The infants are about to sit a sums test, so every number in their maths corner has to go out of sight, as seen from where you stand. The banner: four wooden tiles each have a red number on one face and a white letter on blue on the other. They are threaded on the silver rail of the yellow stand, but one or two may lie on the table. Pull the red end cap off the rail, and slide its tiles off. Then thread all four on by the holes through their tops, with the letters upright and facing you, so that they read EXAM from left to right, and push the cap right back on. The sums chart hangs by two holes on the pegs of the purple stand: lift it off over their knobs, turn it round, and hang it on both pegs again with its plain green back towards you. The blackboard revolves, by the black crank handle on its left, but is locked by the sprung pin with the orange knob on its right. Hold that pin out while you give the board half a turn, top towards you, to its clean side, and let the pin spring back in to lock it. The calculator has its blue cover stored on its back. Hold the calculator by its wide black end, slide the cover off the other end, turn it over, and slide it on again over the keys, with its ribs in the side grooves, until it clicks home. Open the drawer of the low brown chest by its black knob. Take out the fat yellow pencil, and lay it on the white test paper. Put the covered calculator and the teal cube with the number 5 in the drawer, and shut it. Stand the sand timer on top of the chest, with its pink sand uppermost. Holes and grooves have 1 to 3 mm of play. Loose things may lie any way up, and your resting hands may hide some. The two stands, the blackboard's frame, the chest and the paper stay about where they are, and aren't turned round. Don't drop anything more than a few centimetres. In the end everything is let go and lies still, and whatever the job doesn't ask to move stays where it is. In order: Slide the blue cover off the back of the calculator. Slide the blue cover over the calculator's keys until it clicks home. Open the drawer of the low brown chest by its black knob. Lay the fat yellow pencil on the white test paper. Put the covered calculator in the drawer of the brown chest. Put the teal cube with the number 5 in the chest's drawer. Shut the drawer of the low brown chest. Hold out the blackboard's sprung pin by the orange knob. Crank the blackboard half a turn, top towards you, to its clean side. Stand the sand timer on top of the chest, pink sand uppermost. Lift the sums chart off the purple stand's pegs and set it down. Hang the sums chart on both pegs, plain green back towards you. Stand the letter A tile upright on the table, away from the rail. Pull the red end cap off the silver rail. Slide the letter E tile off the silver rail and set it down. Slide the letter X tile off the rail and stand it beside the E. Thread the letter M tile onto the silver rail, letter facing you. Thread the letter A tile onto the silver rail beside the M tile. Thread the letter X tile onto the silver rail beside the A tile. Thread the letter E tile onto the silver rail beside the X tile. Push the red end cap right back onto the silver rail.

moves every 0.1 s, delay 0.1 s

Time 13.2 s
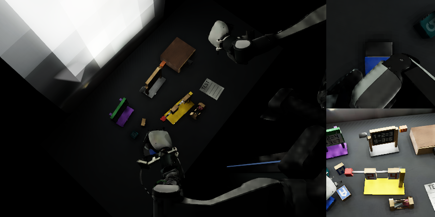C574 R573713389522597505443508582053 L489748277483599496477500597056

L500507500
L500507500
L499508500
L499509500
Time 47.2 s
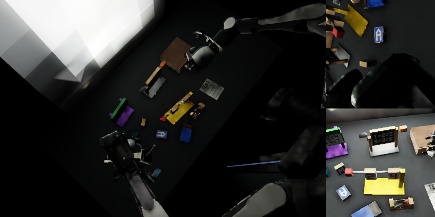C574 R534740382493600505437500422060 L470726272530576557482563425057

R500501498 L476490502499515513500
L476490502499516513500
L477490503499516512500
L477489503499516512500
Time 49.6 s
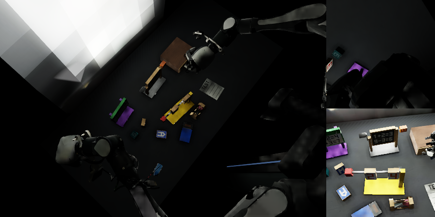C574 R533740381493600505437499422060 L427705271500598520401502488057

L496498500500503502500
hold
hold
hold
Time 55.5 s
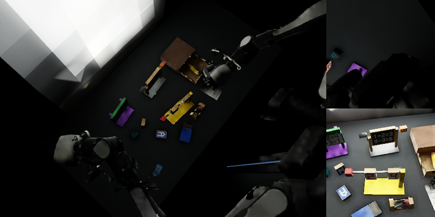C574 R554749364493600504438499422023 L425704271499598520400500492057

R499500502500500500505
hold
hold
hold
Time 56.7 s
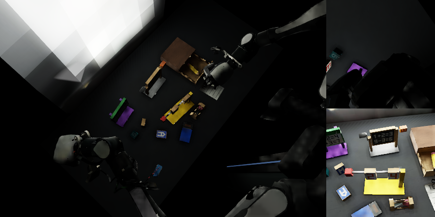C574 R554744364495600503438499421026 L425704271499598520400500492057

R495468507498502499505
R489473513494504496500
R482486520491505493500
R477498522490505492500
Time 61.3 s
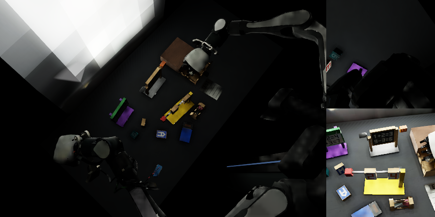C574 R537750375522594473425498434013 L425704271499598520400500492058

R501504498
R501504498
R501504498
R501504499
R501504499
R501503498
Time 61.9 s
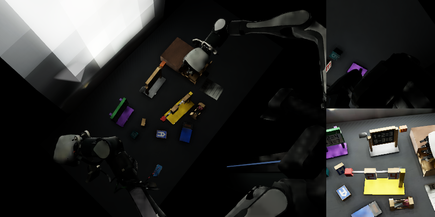C574 R537750376521594473425498434013 L425704271499598520400500492058

R502503498
R502503499
R502502499
R502502499
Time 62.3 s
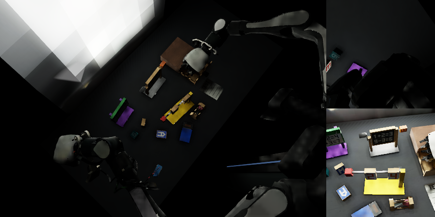C574 R537751376521594473425498434013 L425704271499598520400500492058

R501502499
R501502499
R501501499
R501501499
R501501499
R501501499
R501501499
hold
R501487499
R501473499
R499459500
R496449502499501504491
R504453493497501505491
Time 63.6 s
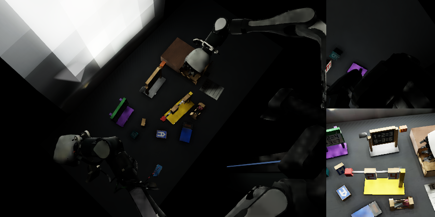C574 R539745374527593475426503433013 L425704271499598520400500492058

R513464484497501505491
R517474482497501503491
R518483479498501503491
R519490476498501504491
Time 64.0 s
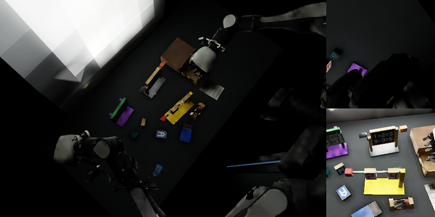C574 R544735367525593473427500432013 L425704271499598520400500492058

R521494474498501504491
R522499473498501503491
R520502474499502502491
R519503476
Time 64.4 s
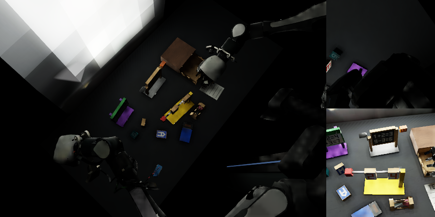C574 R552737356523593473427498431013 L425704271499598520400500492058

R515507481500503502491
R511511488500505501491
R507509494500505500492
R502508499500504501492
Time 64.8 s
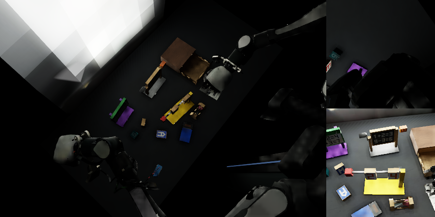C574 R559743348524594474426499433013 L425704271499598520400500492058

R498507502500503502492
R497506503
R495500504
R494499505499503502492
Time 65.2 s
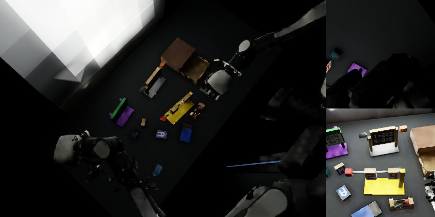C574 R561748347524594474425500433013 L425704271499598520400500492058

R493499505500503502492
R494501505
R493501505499502502492
R493501505499502502492
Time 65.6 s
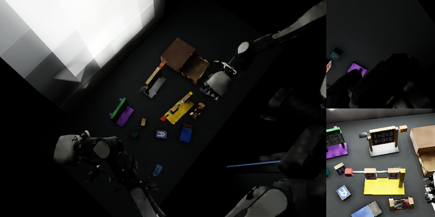C574 R561751347524594474425501434013 L425704271499598520400500492058

R493499506500502503492
R493497505500502503492
R494496505
R494496505
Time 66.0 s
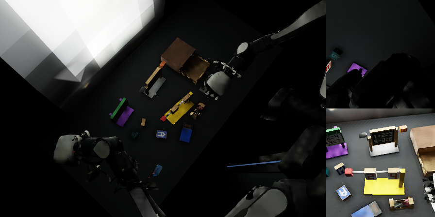C574 R561752347523593473425499434013 L425704271499598520400500492058

R494496505
R494496505
R494496505
R495496505
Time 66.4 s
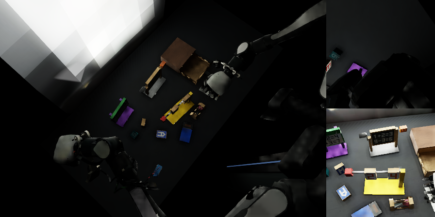C574 R560752347522593472424499435013 L425704271499598520400500492058

R496496504
R498497503
R499498503
R499498501
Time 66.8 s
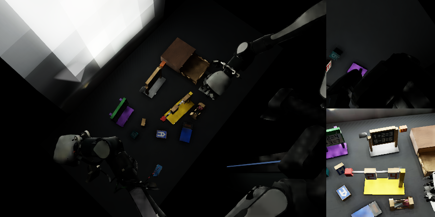C574 R560752348522594473424499435013 L425704271499598520400500492058

hold
hold
hold
hold
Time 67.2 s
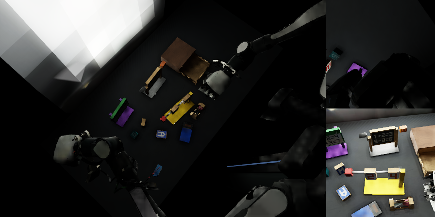C574 R560752348522594473424499435013 L425704271499598520400500492058

R500500499500500500523
R500500499500500500523
R500500499500500500516
R500500500500500500510
R500500500500500500507
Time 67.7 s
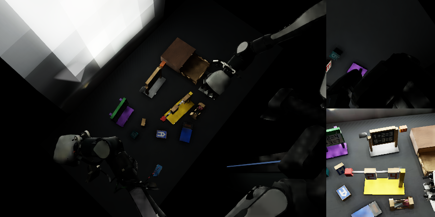C574 R560752348521594473424499435022 L425704271499598520400500492058

R500500500500500500506
R500500500500500500505
hold
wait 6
R499486501500500500540
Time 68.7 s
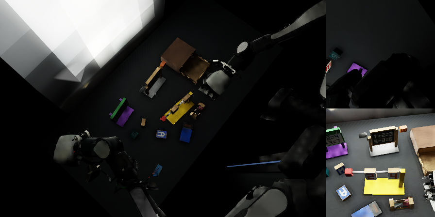C574 R560752348521594473424499435024 L425704271499598520400500492058

R498472502500500500540
R495461497500503501530
R495459491500506501517
R495467478500510501510
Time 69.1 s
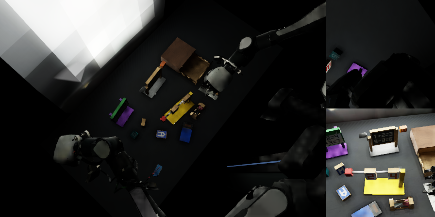C574 R559741347522593471422500438055 L425704271499598520400500492058

R495476469500512501507
R497483467500512501506
R497487464500511501505
R496489461499513500505
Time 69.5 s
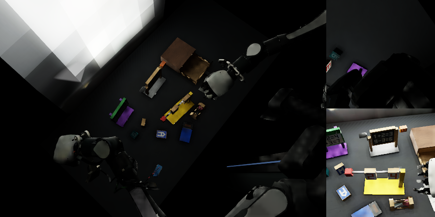C574 R557732338516594469412499452060 L425704271499598520400500492058

R495493470499510500500
R496497478499505500500
R497500485499503499500
R496501489500504499500
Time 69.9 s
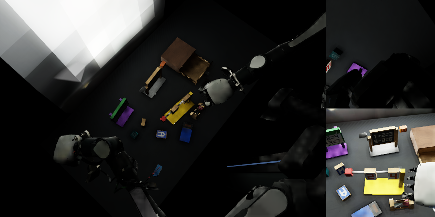C574 R555730328512593466407499463060 L425704271499598520400500492058

R492501486500506499500
R489502481499508499500
R482505474498512500500
R477508469499515500500
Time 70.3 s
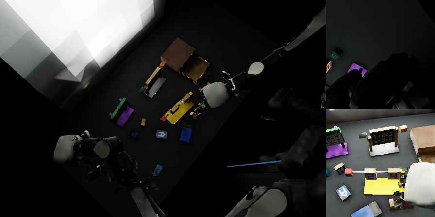C574 R552731324510593464403500475060 L425704271499598520400500492058

R483506475500509500500
R483508473499510500500
R480511474499514500500
R484509480501510500500
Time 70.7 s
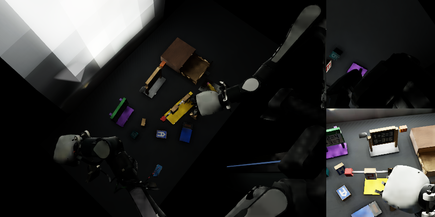C574 R543734316501593462400500497060 L425704271499598520400500492058

R487509479501508500500
R488511482500510500500
R489511485501511500500
R493509487501507500500
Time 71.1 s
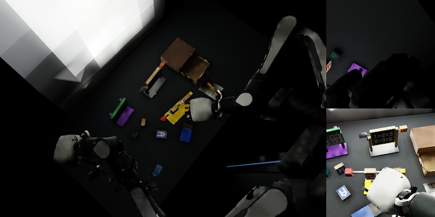C574 R539737310496593463400500509060 L425704271499598520400500492058

R495509489501506500500
R497509492501506500500
R498509495501506499500
R498508494501505499500
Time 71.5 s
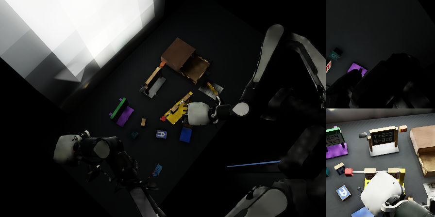C574 R537740307493593465402499518060 L425704271499598520400500492058

R497508494501505500500
R498509494500505500500
R499508495500504499500
R499504497
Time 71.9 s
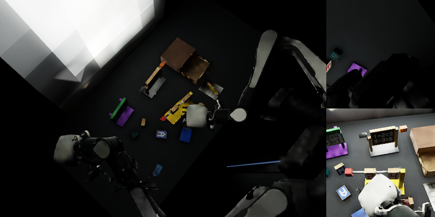C574 R536743306491594466403500526061 L425704271499598520400500492058

R499502498
hold
hold
hold
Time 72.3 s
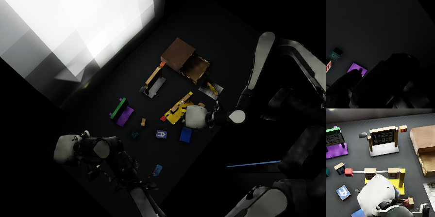C574 R536743305490594467403499526061 L425704271499598520400500492058

R494500492
R487499484
R482498478
R479497477
R481498479500501501500
